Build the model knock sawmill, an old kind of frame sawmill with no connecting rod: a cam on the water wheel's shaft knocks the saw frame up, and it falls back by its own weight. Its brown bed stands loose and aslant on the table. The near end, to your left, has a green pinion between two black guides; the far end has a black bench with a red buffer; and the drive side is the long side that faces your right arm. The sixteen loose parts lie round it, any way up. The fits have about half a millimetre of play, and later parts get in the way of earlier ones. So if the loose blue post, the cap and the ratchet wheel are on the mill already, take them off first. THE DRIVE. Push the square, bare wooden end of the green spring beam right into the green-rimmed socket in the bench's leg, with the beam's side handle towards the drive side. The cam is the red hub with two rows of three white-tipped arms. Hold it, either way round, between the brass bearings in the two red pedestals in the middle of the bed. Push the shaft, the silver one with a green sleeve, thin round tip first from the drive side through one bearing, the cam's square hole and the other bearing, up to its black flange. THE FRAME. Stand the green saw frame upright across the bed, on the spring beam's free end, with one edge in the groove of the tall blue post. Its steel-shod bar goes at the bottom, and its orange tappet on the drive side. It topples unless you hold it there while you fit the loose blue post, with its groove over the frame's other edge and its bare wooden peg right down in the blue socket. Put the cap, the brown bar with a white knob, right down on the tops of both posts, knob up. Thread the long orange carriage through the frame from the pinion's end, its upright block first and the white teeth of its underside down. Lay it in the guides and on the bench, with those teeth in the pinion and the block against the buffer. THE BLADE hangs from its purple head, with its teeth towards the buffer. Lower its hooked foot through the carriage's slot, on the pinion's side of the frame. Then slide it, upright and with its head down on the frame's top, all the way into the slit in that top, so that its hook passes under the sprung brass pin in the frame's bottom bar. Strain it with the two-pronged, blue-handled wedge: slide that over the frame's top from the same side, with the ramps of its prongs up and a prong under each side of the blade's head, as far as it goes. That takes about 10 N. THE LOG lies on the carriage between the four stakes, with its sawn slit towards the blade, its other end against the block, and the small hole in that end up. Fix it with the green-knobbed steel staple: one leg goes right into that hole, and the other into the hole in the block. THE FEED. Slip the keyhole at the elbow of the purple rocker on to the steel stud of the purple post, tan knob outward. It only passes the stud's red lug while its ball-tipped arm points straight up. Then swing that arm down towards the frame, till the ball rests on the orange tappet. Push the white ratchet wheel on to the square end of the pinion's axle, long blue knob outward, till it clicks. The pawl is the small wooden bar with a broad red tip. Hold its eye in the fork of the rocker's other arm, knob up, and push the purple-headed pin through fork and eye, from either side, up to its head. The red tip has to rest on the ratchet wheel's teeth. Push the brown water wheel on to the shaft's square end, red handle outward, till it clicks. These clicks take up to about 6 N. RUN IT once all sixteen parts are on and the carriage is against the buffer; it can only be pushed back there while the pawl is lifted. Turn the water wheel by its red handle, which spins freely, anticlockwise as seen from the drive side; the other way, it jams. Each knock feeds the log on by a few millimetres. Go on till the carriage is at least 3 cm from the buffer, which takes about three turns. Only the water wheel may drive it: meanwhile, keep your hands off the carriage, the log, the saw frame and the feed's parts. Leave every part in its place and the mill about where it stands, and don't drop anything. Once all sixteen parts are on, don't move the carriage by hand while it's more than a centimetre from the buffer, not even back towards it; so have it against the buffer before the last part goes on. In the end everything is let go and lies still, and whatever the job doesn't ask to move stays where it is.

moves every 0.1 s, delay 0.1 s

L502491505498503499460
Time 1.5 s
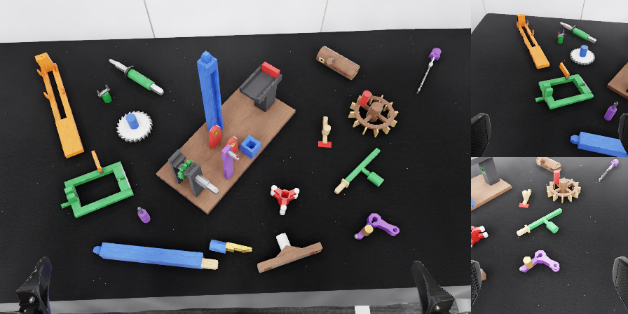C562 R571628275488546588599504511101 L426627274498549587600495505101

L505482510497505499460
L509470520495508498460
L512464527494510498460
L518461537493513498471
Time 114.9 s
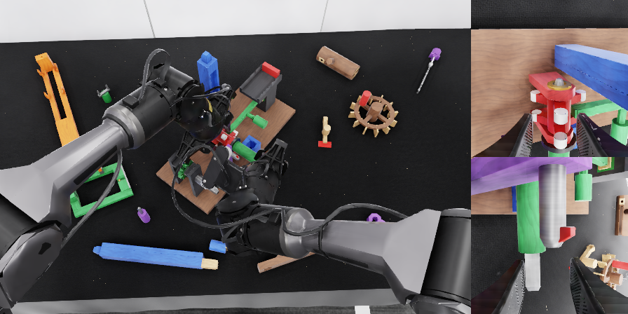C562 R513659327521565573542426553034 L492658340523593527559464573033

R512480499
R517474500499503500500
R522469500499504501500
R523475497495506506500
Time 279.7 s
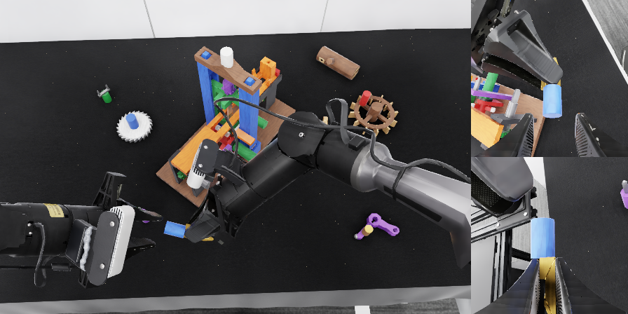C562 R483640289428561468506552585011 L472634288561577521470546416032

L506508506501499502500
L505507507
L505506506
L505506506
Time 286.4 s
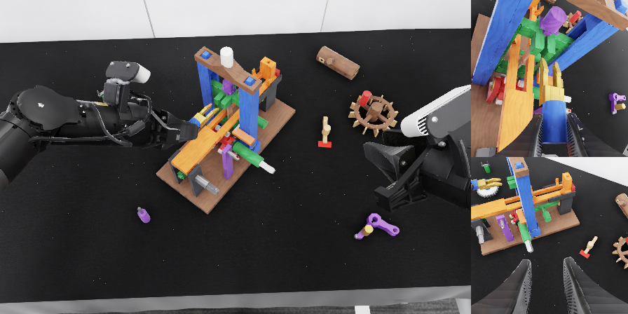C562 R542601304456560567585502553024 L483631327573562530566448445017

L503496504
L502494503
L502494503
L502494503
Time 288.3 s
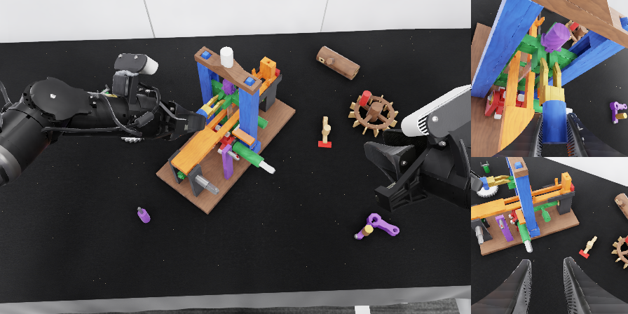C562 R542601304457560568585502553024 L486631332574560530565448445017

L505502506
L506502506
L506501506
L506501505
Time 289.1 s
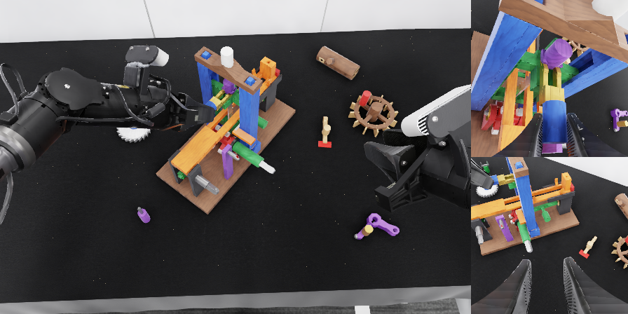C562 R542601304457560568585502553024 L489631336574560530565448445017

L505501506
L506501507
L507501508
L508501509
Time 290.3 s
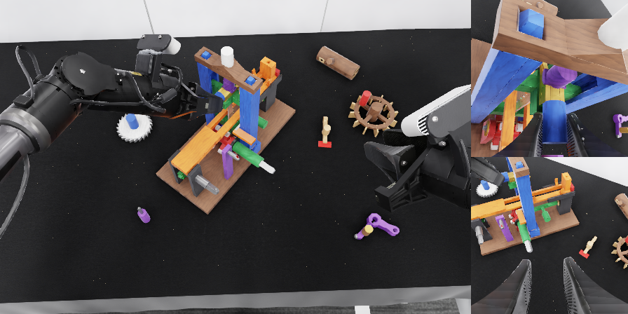C562 R542601304457560568585502553024 L492631340574562528565448444017

L500500500500500500490
L500500500
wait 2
L500501501500500500525
L499501501500500500525
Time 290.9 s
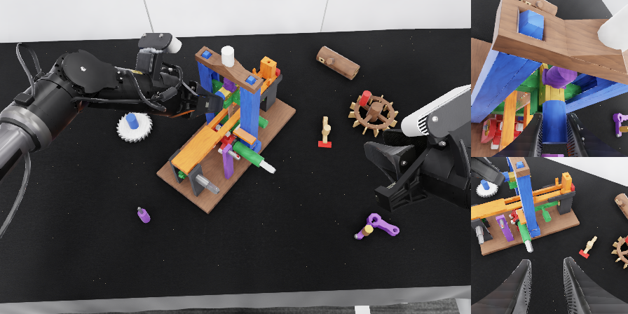C562 R542601304457560568585502553024 L492631340574562528565448444023

R503502510501503497513 L494497499500500500519
R506504521502506495513 L488493496
R510506533503508492506 L481488492
R511507541504509490500 L476484488
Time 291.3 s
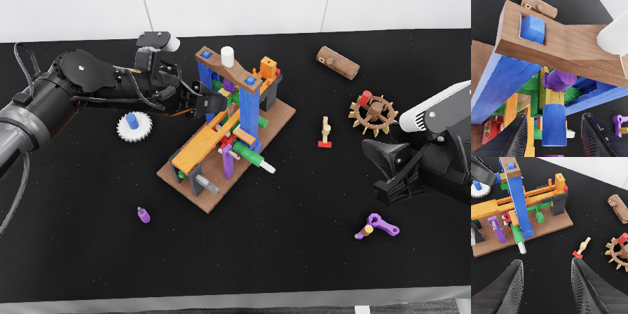C562 R544603309462560570587497549036 L491629341574561530565448444042

R510505536504508491500 L479487487
R510503537505508491500 L481490481499501504500
R511504540505508490500 L483492476500500507500
R513504544506508489500 L483491473501500509500
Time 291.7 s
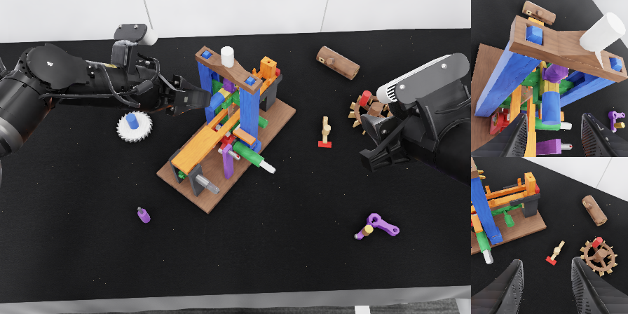C562 R546606321476561575590484542036 L485623337573561531566451443042

R509502532505506492500 L487495479500500507500
R508504532504505491500 L486495475501499508500
R509503536505505490500 L483494469503498510500
R510506542506505488500 L480491464505497513500
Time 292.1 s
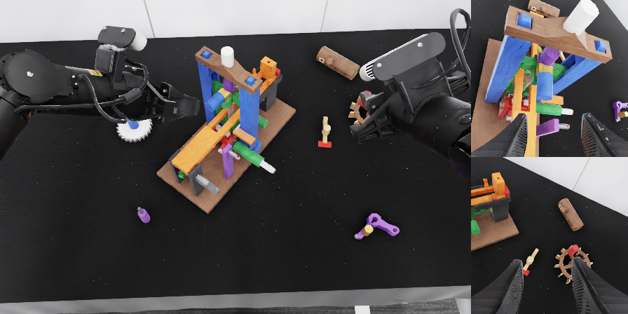C562 R549610332488561578589472536036 L481619329567566534570458442042

R507504532505504491500 L484494474504497510500
R506505532505502491500 L480494477505496509500
R506507535505502490500 L475493475506494509500
R507510541505502488500 L471490472508493510500
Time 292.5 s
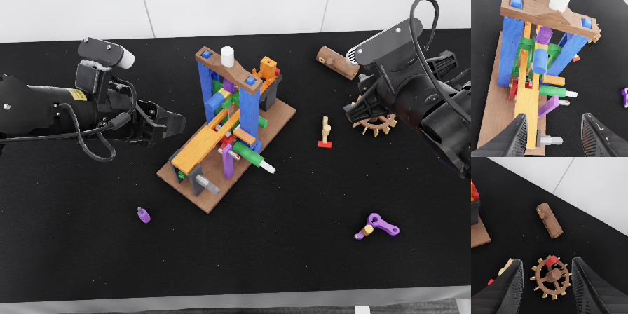C562 R551614343497558581586460532036 L476615320559570541575470441042

R505507530504501491500 L477492480506494508500
R504509530504500491500 L476493484507494507500
R503512533504499490500 L474493483507493507500
R502516539504498489500 L470491479509492507500
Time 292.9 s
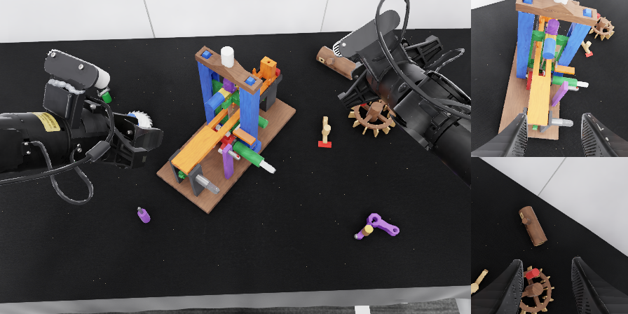C562 R552619354504555583580449531036 L469611313551570550580482444042

R501511528503498492500 L476494485507493505500
R500513527503497492500 L478496488506494504500
R500517529502496491500 L479496490506494504500
R500522534502496489500 L477495489507493504500
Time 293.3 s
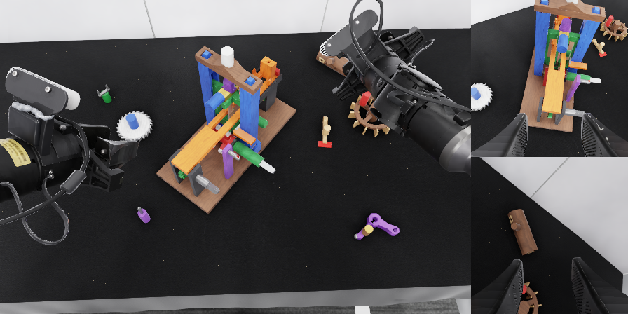C562 R552626363506553584573439533036 L463607308545567559584490447042

R500516525502497492500 L482496492505494503500
R499518522501496493500 L484498494504495502500
R498522522500495493500 L486499495503496502500
R497529526500493491500 L485499494504496502500
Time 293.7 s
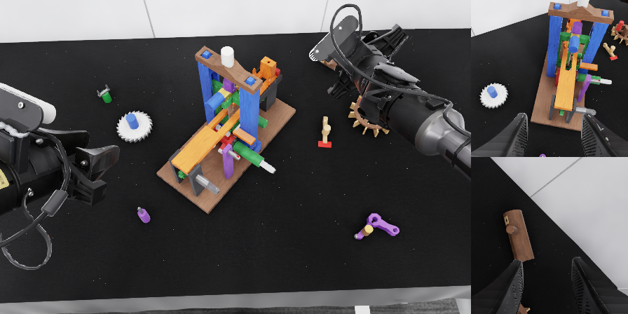C562 R552635371507553585564433537036 L458605305541564564587494450042

R498521519500495493500 L488500496503496502500
R497523515499494494500 L491502498501497501500
R497527513498493493500 L494503500
R496532514497492492500 L496503500
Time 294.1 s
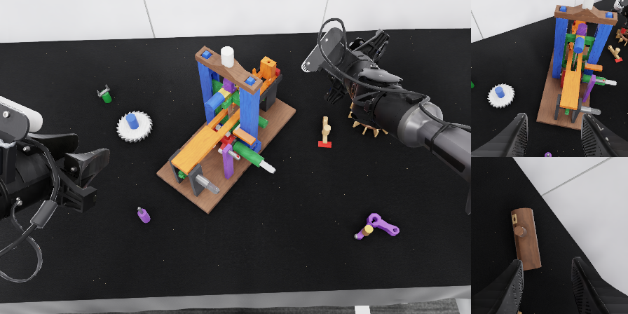C562 R550645375504555584554428544036 L456604304539563567588496452042

R498524510498495494500 L496503500
R498519512499496496500 L496503500
R499515514500497498500 L496503500
R500514515 L497502500
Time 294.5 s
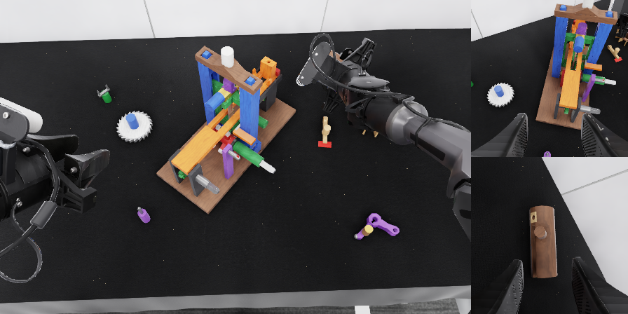C562 R549655378502557582546427550036 L456604304539563567588496452042

R500512514500499499500 L498501500
R500507511
R501504510
R501502510
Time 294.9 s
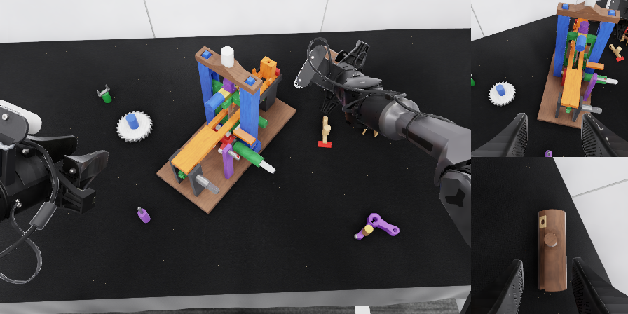C562 R549659381501558581544427552037 L456605304539563567588497453042

R502501511
R502501511
R502501511
R502501511
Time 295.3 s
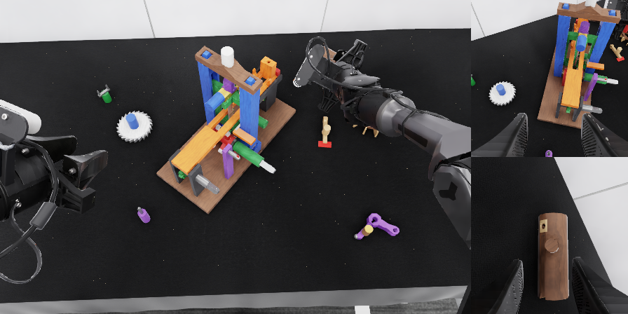C562 R549661384500558581544427552037 L456605304539563567588496453042

R501500508
R501498505
R501497504
R501496504
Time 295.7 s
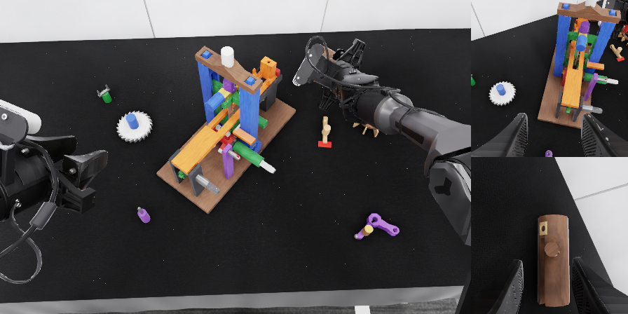C562 R549662385500558581544427552037 L456605304539563567588496453042

R501497504
R501497503
R501498502
R501498502
R501499501
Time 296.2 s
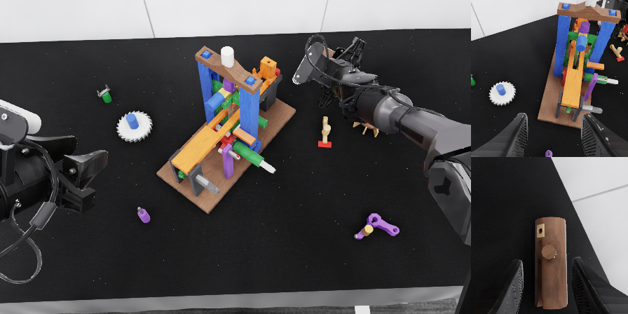C562 R549661386500558582545427552037 L456605304539563567588496453042

hold
hold
hold
R503504506500500498500
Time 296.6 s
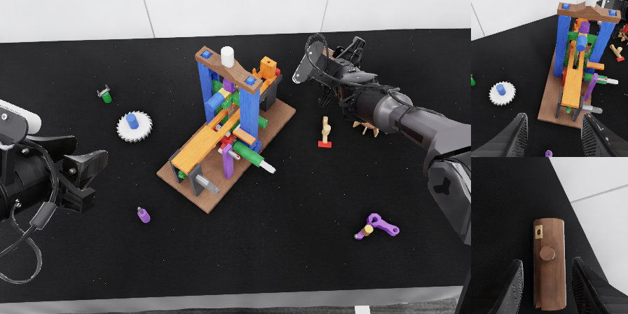C562 R549661386500557582545427551037 L456605304539563567588496453042

R503508512
R504510514501499497500
R503507509
R502505508
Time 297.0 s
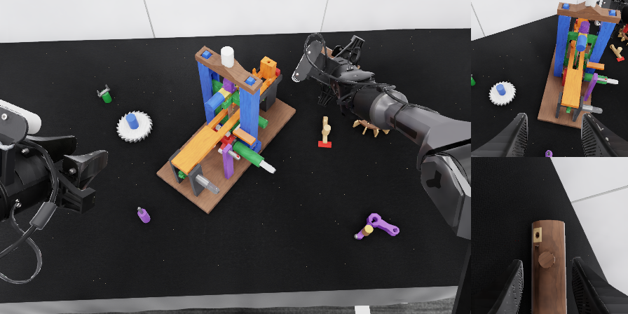C562 R549664389501557582543426551037 L456605304539563567588496453042

R501503508
R501503509
R501504508
R501503506
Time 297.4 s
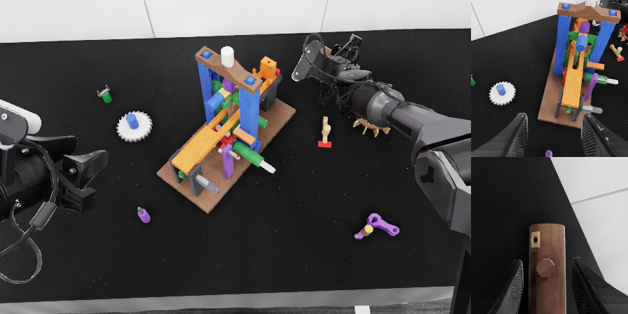C562 R550665392502556583543425550037 L456605304539563567588497453042

R500504505
R500504506
R500503505
R500502502
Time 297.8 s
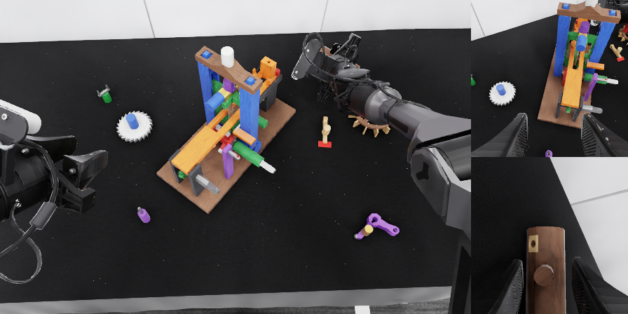C562 R550667394502556583542425550037 L456605304539563567588497453042

hold
hold
hold
hold
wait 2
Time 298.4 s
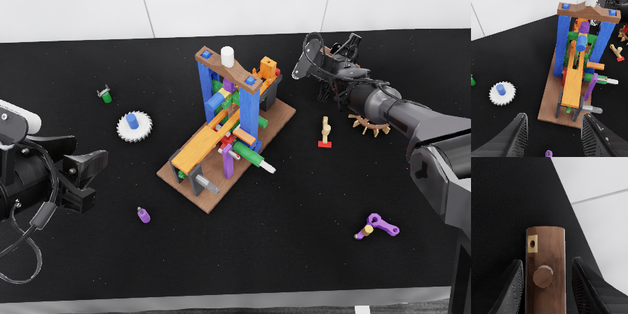C562 R550667394502557582542425550037 L456605304539563567588497453042

hold
hold
hold
R500499500500500500463
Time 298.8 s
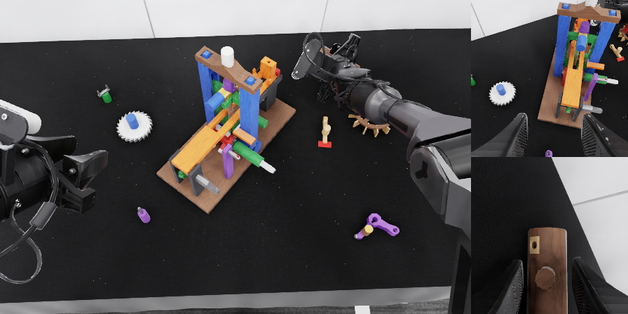C562 R550667394502557582542425551037 L456605304539563567588497453042

R500499500500500500463
R500499500500500500479
R500499500500500500488
R500499500500500500488
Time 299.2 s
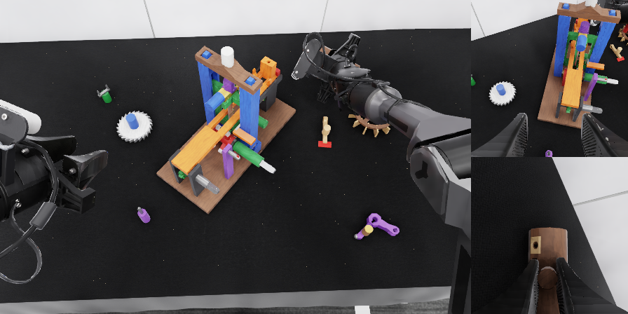C562 R550667394502557582542425551013 L456605304539563567588497453042

R500499500500500500488
R500496500 L510500503501501497506
R500493500 L521500505501503493506
R500489500 L534500508501505488500
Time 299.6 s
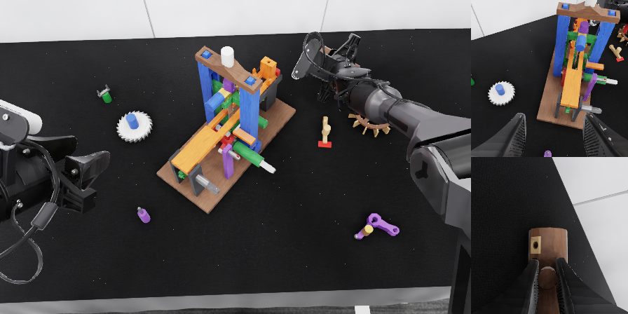C562 R550667394502557582543426551013 L457605304540562567588495452047

R500485500 L542498509502506485500
R500485500 L535499507500505487500
R497480498502501502490 L537500506499504485500
R495475496502503505490 L541500505499504483500
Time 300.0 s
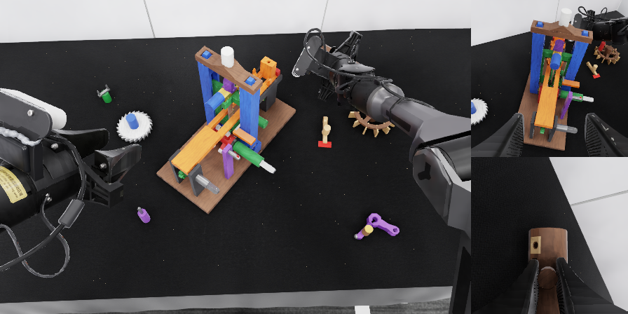C562 R550664394501558582543426552013 L468604306552554566584484447047

R494475495502503505490 L540500505499504484500
R491474491502505507490 L542500504498503482500
R488474487503507509490 L545499503497503480500
R489479487502507508490 L538499503497502483500
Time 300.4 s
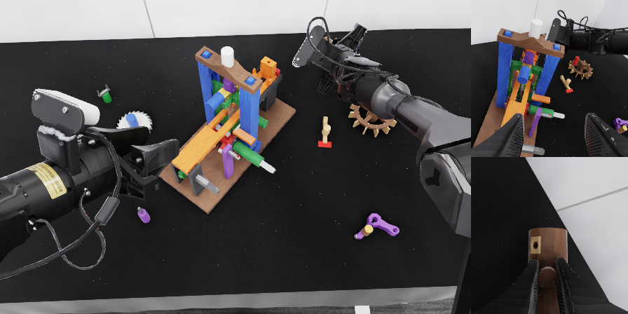C562 R548656392501556583551429548013 L481606308564545563577468445047

R488479484502508511490 L538499501496502481500
R488478481502510514490 L541500499495502479500
R491482484501508512490 L533501499496501483500
R489479481502509514490 L532503500495499483500
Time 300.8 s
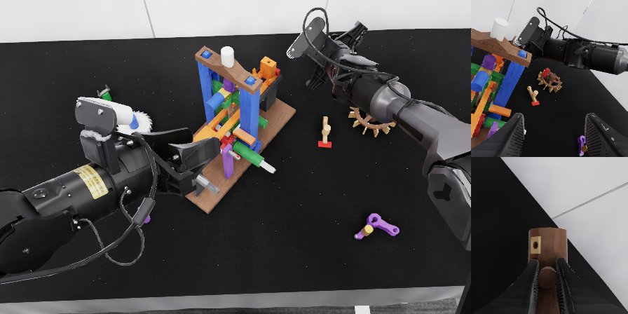C562 R543649387500554584564435542013 L494606308573534559567450445047

R486476476502511517490 L533504500494497481500
R485473472501513520490 L534509501492494478500
R483471470501513522490 L531513501491491477500
R484472469500512522490 L524516501492488479500
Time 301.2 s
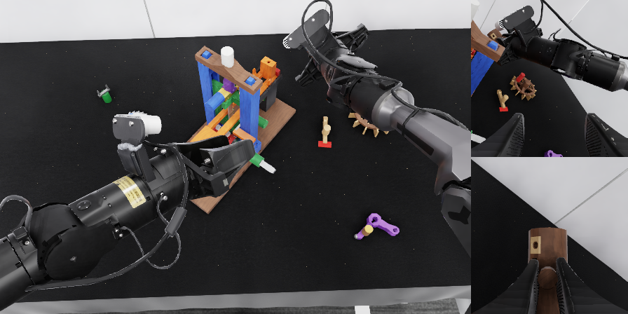C562 R539640380499553585580450532013 L505609307577521560556433452047

R486474468500512522490 L518519501492487480500
R486477467499512522490 L507522496494485482500
R487479467499512522490 L500524490494484482500
R488481467498511522490 L496522496496485486500
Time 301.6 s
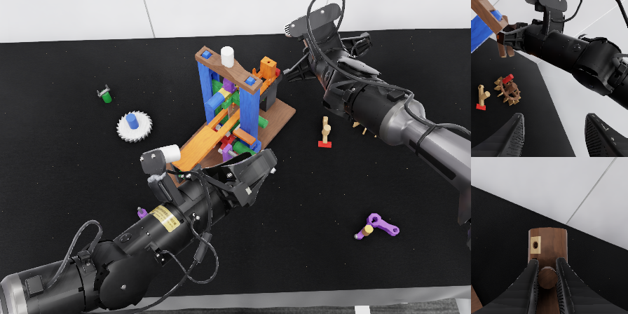C562 R534630370497553585594472520013 L509616305571511570546418465047

R489483467498511522490 L496519504498485489500
R489485469497510520490 L504511513500490494500
R491488471497509518490 L511506518501495497500
R492490472497508516490 L510502514
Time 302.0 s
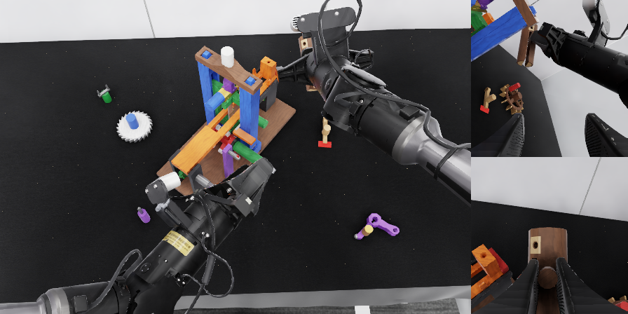C562 R531624361494554584599495510013 L510622307562507578543414473047

R493491472496508516490 L507498508
R492490469495508518490 L503497503
R491490466495509520490 L502498502
R491491464494509521490 L502498502
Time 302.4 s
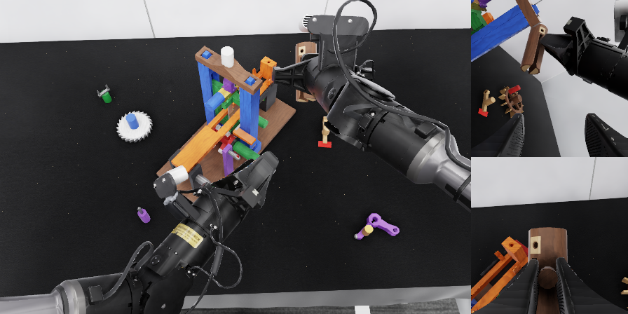C562 R528619351490556582599516501013 L511622309562506578542413473047

R491492463493509522490 L502498502
R492495463492509522490 L502498502
R492496463491509521490 L501498501
R495499475493506514490
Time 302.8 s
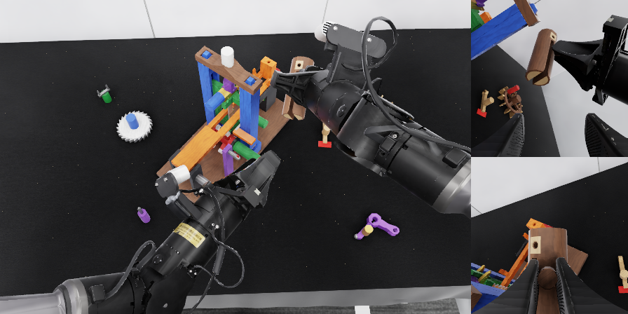C562 R526616341484559579592537491013 L511622310562506578542414473047

R495501477493506512490
R495503478493505511490
R495503478493505510490
R496502480493505509490
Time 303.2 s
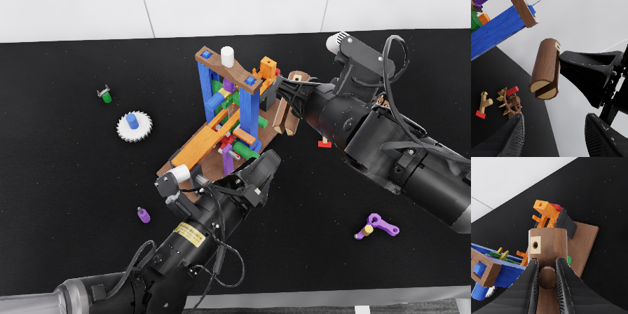C562 R524615333480562576583551480013 L511622310562505578542414472047

R497503483494504507490
R498503485495503506490
R498503487496502505490
R499503490497502503490
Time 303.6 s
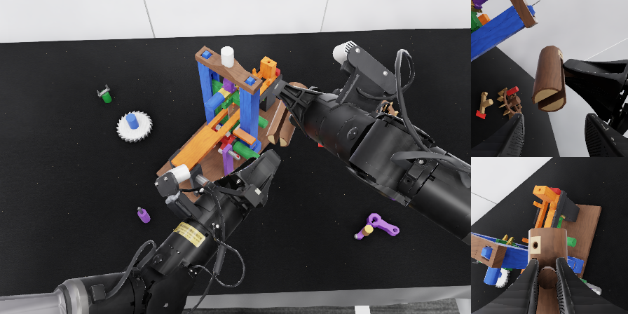C562 R523615329477565573578557474013 L511622310562505578543414472047

R499504491497502503490
R499504490496502503490
R498504489496502503490
R499503492497501502490
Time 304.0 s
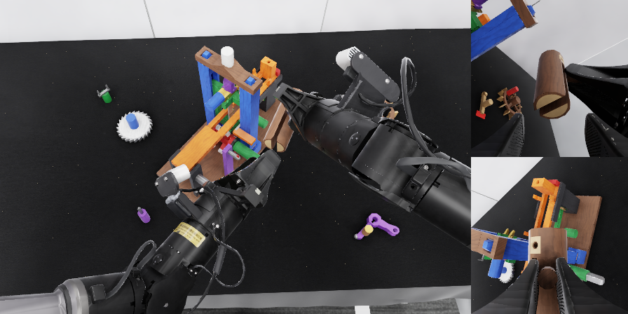C562 R522615327476566571575559470013 L511622310562505578543414472047

R500503495
R501503497
R501503497
R501502497
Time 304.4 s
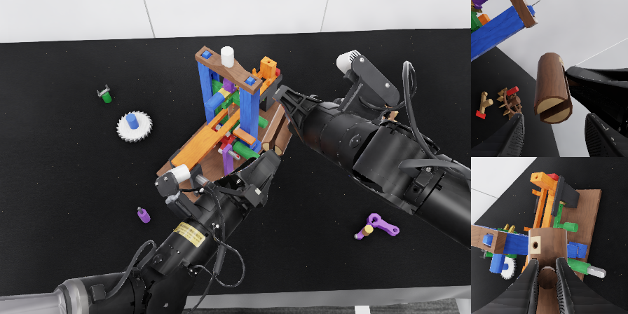C562 R522615326475566571574560469013 L511622310562505578543414472047

R501502497
R501502498
hold
hold
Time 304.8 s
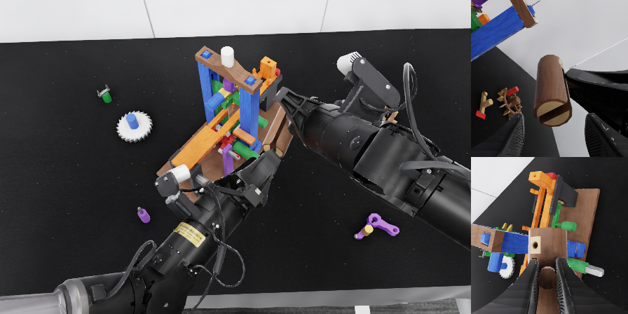C562 R522616325476567570574560469013 L511622310562505578543414472047

hold
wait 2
L505502506498500500500
L509502511497500499500
L512503512496500499500
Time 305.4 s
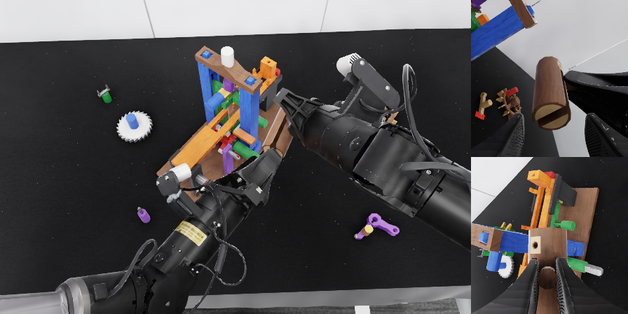C562 R522616325476567570574559469013 L512621312561505579542413473047

L509504507497501499500
L509504505
L508503505
L508503505
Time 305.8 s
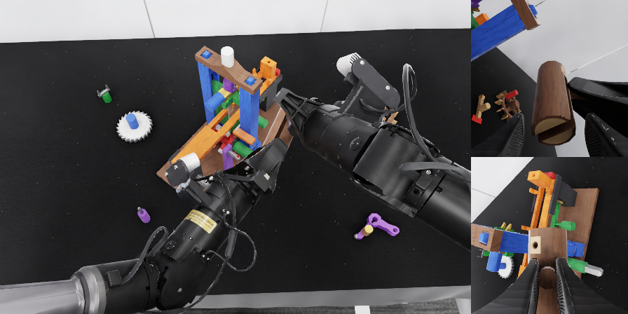C562 R523616325476567570574559469013 L514622315561506579542413475047

L508503505
L507503503
L507503503
L507502504
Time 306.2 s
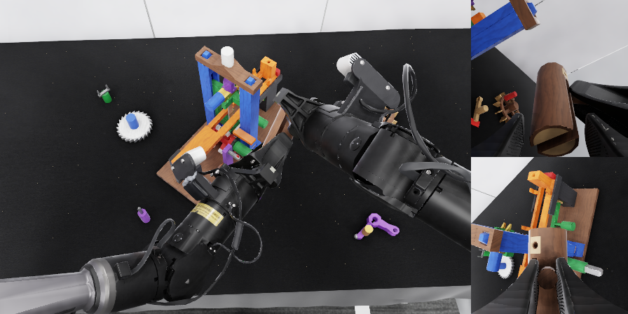C562 R523616325476567570574559469013 L516622317561506579542413475047

L505502502
L504502500
L503502498
L503502498
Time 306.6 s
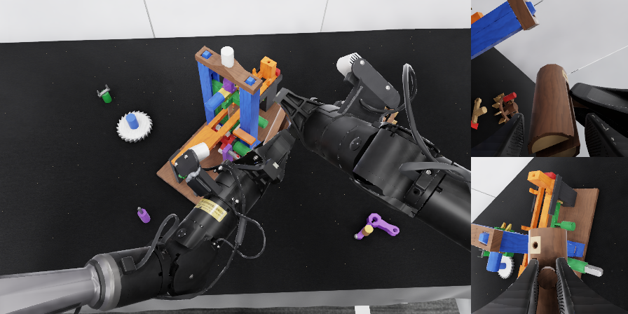C562 R523616325476567570574559469013 L517622318561506579541413475047

L502502498
L502503498
L502502499
L501501499
hold
